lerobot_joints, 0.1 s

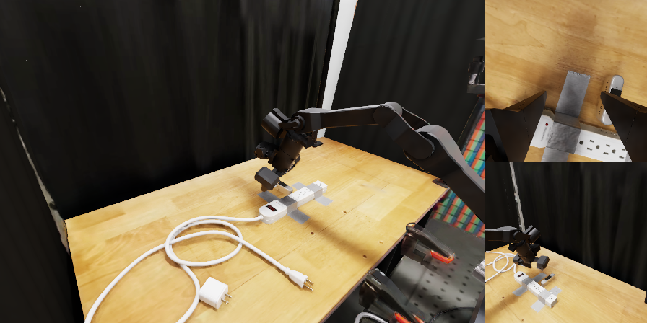R joints 4 146 127 -49 0 -13, 580 42 63, 38 3 -92, 28 -96 8, 71. Camera 135 536 460, 69 -58 -44, -63 -77 3
{"j1.pos": 4.1, "j2.pos": 145.6, "j3.pos": 127.5, "j4.pos": -49.2, "j5.pos": -0.3, "j6.pos": -13.3, "grip.pos": 83}

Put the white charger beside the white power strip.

{"j1.pos": 12.5, "j2.pos": 146.2, "j3.pos": 130.1, "j4.pos": -53.5, "j5.pos": 0.8, "j6.pos": -25.0, "grip.pos": 83}
